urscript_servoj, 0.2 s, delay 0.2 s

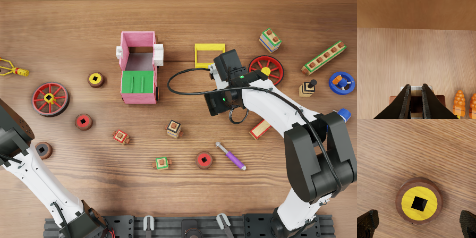R joints 22 107 67 -35 0 2, 361 -111 53, 25 9 -97, 33 -94 0, 76. L joints 34 141 123 -40 -35 -42, 430 665 107, 4 71 -70, 100 -5 0, 12. Camera 20 23 905, 32 0 -95, -2 -100 -1
servoj([0.3864, 1.8648, 1.1703, -0.6082, 0.0007, 0.0334]) # right
rq_move(44) # right
servoj([0.5922, 2.4650, 2.1424, -0.6907, -0.6052, -0.7390]) # left
rq_move(221) # left

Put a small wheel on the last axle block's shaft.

servoj([0.3943, 1.9234, 1.1528, -0.5481, 0.0206, 0.0945]) # right
rq_move(43) # right
rq_move(255) # left
